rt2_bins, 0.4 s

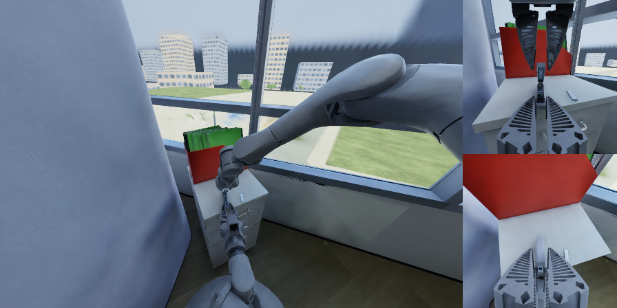R 551 54 95, 46 9 -88, 18 -98 0, 37. L 497 44 13, 96 17 -20, 18 -98 0, 26. Base. Camera 51 25 637, 84 0 -54, 0 -100 1

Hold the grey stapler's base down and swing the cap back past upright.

0 125 129 127 129 128 128 170 128 128 128 128 128 128 222 128 128 128
